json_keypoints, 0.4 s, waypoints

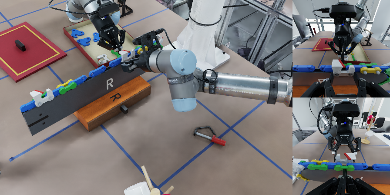R 413 -53 188, 0 82 -58, 100 0 -1, 0. L 412 -2 187, 0 -82 -57, -100 0 0, 64. Camera 936 621 904, -47 -46 -75, -75 66 7
{"right": {"points": [413.2, -150.6, 257.7, 402.9, -52.5, 188.5, 423.2, -52.6, 188.4]}, "left": {"points": [412.2, 96.7, 255.7, 369.9, -1.8, 187.3, 453.9, -1.7, 186.9]}}

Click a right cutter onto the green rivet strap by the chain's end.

{"right": {"points": [413.2, -150.6, 257.7, 403.0, -52.5, 188.5, 423.0, -52.6, 188.4]}, "left": {"points": [411.1, 90.2, 254.6, 388.9, -8.3, 186.3, 432.7, -8.3, 186.1]}}
